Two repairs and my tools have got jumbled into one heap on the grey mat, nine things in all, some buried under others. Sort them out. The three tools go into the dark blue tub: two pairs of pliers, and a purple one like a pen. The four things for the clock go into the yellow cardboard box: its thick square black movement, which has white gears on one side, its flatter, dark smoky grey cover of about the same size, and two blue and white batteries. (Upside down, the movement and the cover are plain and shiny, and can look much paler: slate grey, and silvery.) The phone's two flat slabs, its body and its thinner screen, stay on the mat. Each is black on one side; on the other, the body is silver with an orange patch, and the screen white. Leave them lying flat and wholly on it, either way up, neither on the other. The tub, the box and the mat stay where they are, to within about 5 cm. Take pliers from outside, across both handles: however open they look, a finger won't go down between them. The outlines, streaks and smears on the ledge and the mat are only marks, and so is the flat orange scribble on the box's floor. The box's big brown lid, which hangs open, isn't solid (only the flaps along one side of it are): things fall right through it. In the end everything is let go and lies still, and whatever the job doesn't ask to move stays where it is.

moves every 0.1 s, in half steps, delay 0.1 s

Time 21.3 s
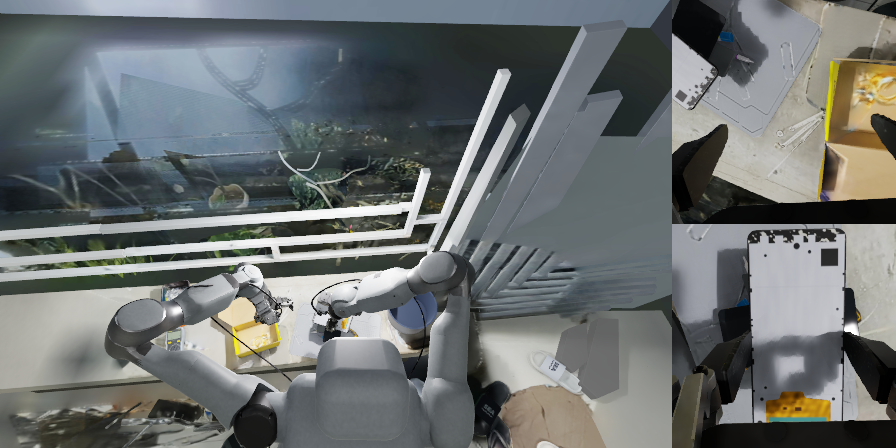C556 R497840367489598515532489594070e576705353 L451826365523597499411521459100e385701312

hold
hold
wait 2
R506500499498490501490
R514500498498478501490
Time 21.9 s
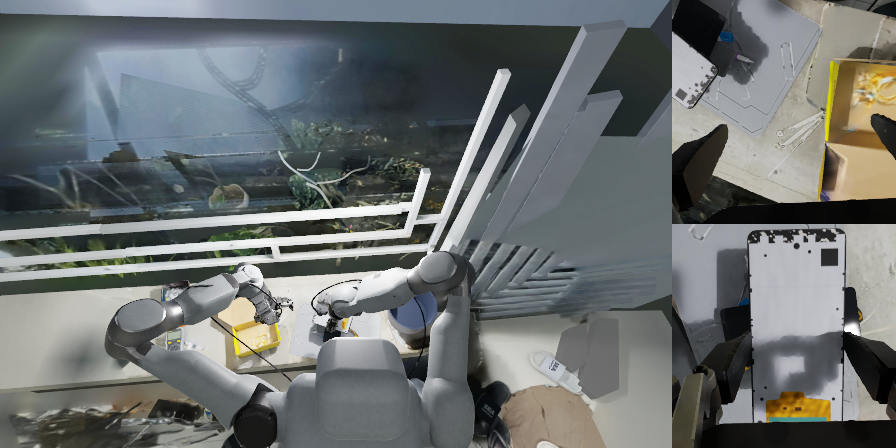C556 R497840366488598515530490595070e576704353 L451826365523597499411521459100e385701312

R529500500498470501490
R531502496496466502490e507468488
R534502497496464500490e503468488
R537502498497462499490
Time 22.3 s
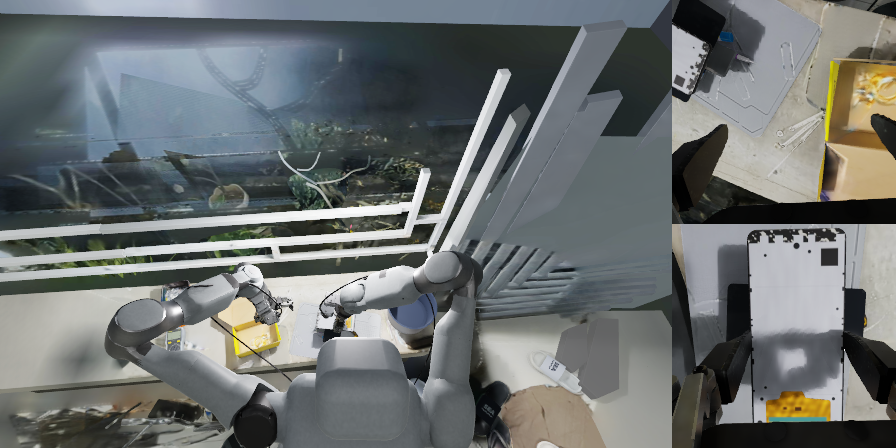C556 R502840364484598509508493599070e579701351 L451826365523597499411521459100e385701312

R534500501496464502490
R534502501496466502490
R533502504496464502490
R534502501496464502490e530510497
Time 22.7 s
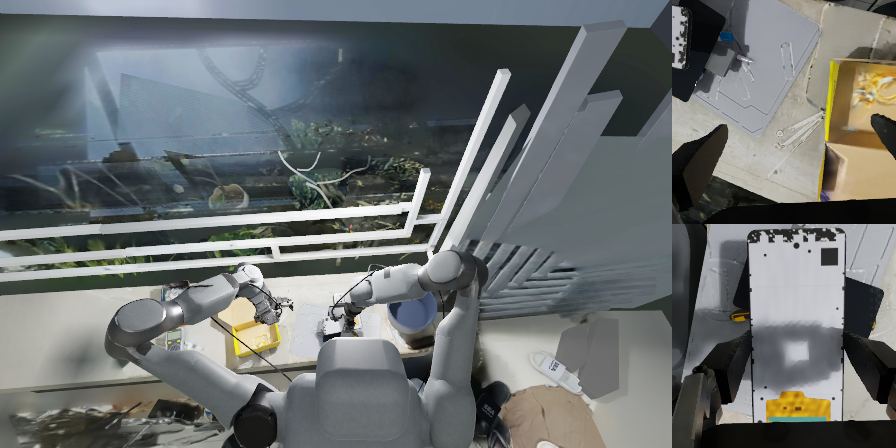C556 R508840363481598500480496598070e580697350 L451826365523597499411521459100e385701312

R536500505498464501490e539518497
R528502498495466503490
R525504497495464503490
R531504500496464502490e520516499
